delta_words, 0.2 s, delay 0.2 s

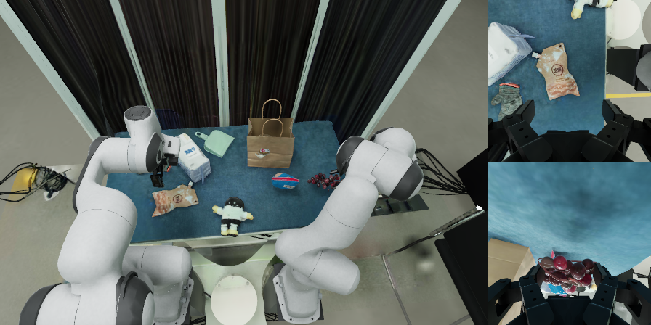R 434 1136 610, -79 61 2, 12 19 -97, 61. L -276 912 507, -2 100 -2, 2 -2 -100, 85. Camera 1220, 2 85 52, 100 -2 0

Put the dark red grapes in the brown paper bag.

R left 13 up 95 near 2 tipaway 15 ccw 11 tipright 12 close 19
